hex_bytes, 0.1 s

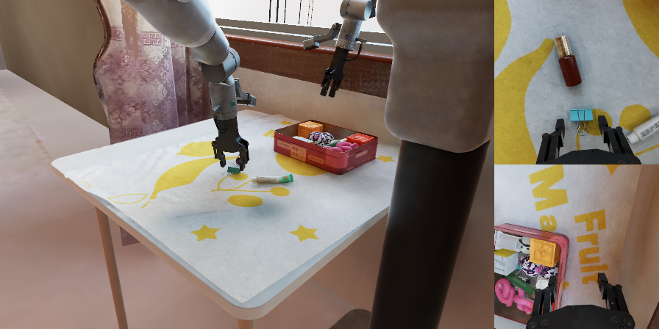R 257 241 1134, -26 96 -9, 59 23 77, 56. L -38 357 832, 8 98 18, 92 0 -40, 47. Camera 384, 0 40 92, 100 0 0

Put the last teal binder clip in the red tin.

8008008008008008003838017FF8268008008005D3
